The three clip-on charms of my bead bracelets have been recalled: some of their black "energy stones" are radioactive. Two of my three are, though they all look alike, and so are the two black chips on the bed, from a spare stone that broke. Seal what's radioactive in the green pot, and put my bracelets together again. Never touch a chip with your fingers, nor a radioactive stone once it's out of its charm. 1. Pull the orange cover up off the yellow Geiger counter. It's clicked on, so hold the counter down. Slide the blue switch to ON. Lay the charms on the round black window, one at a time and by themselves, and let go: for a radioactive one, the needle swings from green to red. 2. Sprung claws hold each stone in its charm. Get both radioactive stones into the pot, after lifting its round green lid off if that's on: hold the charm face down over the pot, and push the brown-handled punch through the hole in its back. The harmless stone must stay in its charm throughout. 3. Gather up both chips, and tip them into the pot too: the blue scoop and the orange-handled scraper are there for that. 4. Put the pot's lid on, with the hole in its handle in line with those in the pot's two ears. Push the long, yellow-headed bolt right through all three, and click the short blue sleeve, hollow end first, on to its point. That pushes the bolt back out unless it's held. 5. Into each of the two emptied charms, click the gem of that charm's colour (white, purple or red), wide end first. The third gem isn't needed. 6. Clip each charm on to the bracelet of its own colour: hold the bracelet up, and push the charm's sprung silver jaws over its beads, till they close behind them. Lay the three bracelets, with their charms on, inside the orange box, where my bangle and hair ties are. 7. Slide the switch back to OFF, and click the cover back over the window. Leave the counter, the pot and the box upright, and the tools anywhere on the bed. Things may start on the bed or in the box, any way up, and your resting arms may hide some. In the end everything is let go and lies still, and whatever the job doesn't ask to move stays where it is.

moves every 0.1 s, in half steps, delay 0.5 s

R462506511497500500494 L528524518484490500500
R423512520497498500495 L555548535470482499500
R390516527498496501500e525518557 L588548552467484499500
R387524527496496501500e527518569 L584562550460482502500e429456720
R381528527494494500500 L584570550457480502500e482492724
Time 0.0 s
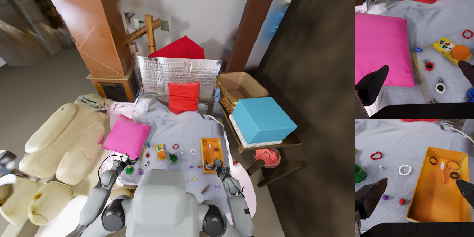C550 R577774371483556581597495523101e600739220 L414777380523556579595502470100e374737237

R383528528496496501500 L582568557457478505500e531524714
R383528528496496501500e513530596 L586566561457476505500e572546703
R384534527494496500500e512524605 L591562567457478502500
R390534530496496498500 L585558567462478501500
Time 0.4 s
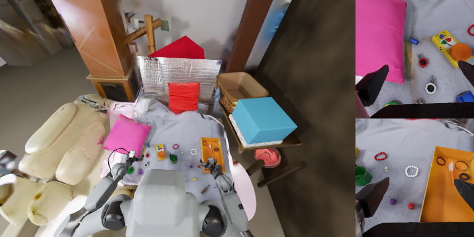C550 R561779376484558580597495523097e602744229 L426788387514574566599494486100e368736262

R387534530496494501500 L573562562462474501500
R388538529496496501500e466538596 L576564556460474499500e616492632
R393540528494498500500 L572564557460474499500e617468629
R388540526494496500500 L548552554467478504500
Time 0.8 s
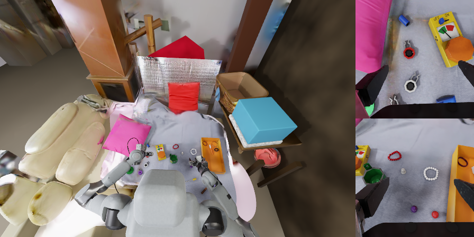C550 R539785382484562577597495524097e602751246 L444802397504591541600493505100e377741298

R393540528494496500500e438534578 L540544542471482503500
R395542528e437528577 L518526521484490503500e551464551
R397542529496498498500 L499510508494496502500e502464530
R397546527494498500500 L487500506
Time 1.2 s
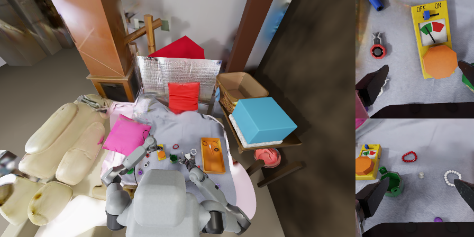C550 R518792388483564575597496526097e595759265 L460815407501599514597496523100e400745324

R398546528494498500500 L493500504
R403548527493498498500e436502573
R404548529e441494579 Le482468515
R423542526 Le480458520
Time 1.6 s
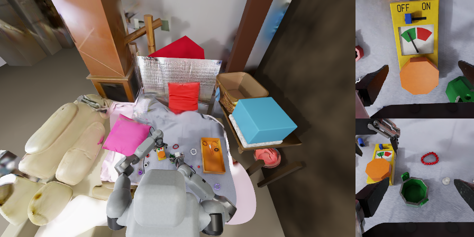C550 R496800393481566573596497527097e582766280 L467821412499600501595500530100e414740336

R436544517496498498500 L487496506
R469530510e480492532 L494498502
R492508506e501490523
R504500505
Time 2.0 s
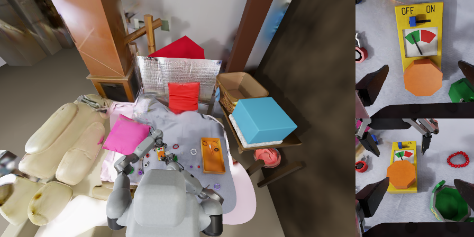C550 R476808399481568570596498528097e567769291 L467821412500600500595500531100e413737338

hold
hold
hold
R498522507502500499491 L500522503
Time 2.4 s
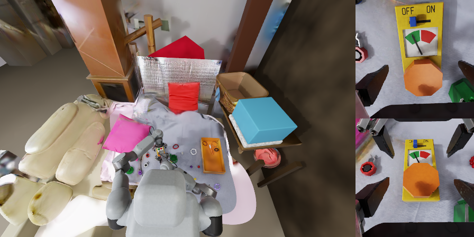C550 R467813401480570569596498529097e561768298 L466821412498600501595501530100e411733340

R496542517502500499491 L500544503
R494552518499500498493e499484533 L497554497
R495546519e501480538 L498554494e508490509
R499532517 L499540496e503480513
R502528509 L490526501
R497514503500500500460e502492514 L496512501501500502460
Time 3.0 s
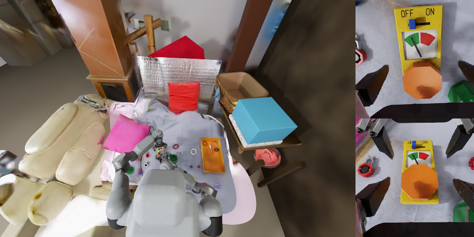C550 R467817403481569569596498529090e561767301 L466824414499600502595500531100e411733340

R497502503500500500460e504492515 L500504500500500500460
R500498503502500499460 L502502499500500500460
R501500502502500499460 L500502497500500500460
R501500502500500500460 L500502497500500500460
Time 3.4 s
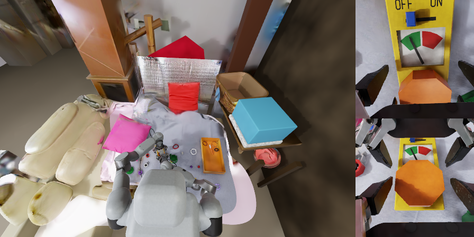C550 R466825406481570569596497529088e561765305 L466832413499600501595501531100e413732341

R501498502500500500460 L500502497500500500460
R501496502 L500504497
R501496502 L502506499
R501488502 L502506499e501480510
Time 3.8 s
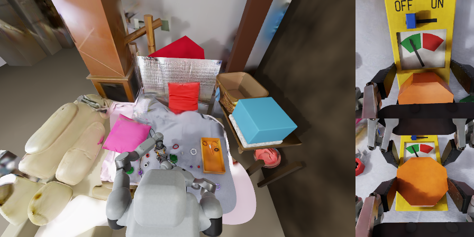C550 R466825406481570569596497529070e561764306 L466832413499600502595501531078e413732342

R501480502e514482522 L500506497e499476514
R500474503e516478528 L496506498
R495466504 L493506498
R494462502 L493504498
R497464500 L493502498
R504462486e520484515 L493500498498500501521e498486507
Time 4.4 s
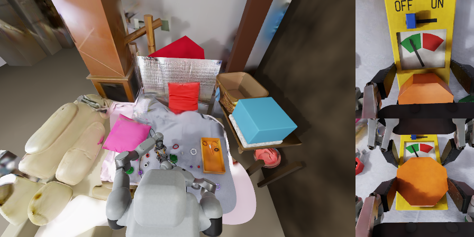C550 R467825405482571568596498528070e561763307 L467832413500600501595500531078e413730342

R508462472e529484510 L493500498498500501521e498484507
R525440477 L493474501500500503519
R541418486 L497446500500500500508
R570416499 L503428503
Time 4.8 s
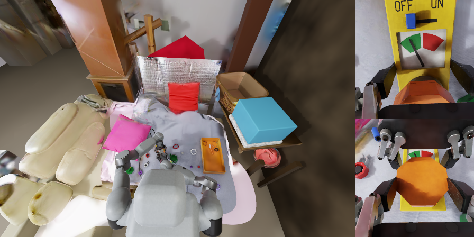C550 R466819405481570569596497529070e564760310 L467832413499600502595500531078e413728343

R585428499e590456498 L504428505
R599456493e600448489 L480454532522500508460
R603468495 L456478563543500514460
R603490489 L450494558544502512460
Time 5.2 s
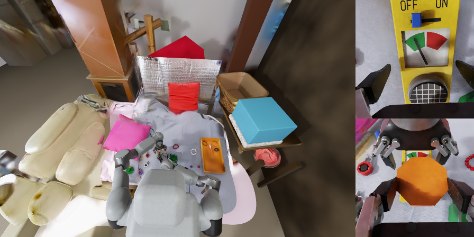C550 R472809401482571568596497529070e573756311 L465828412498600500595501531096e411725344

R604502491 L453498550539504512460
R604520491 L475502523522502508460
R603530492 L499504498504502502460
R600546492 L506502495500502500467
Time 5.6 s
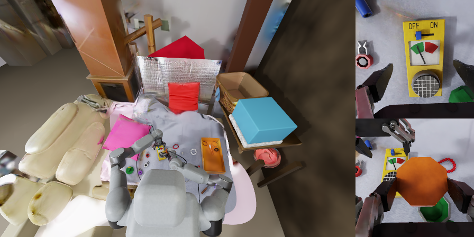C550 R492799400481570569596497529070e590748307 L460817421493598517595501532071e404721343

R596556493 L503502497500502500481
R583572490 L502502499500500500495
R573580491 L502500499
R552578493
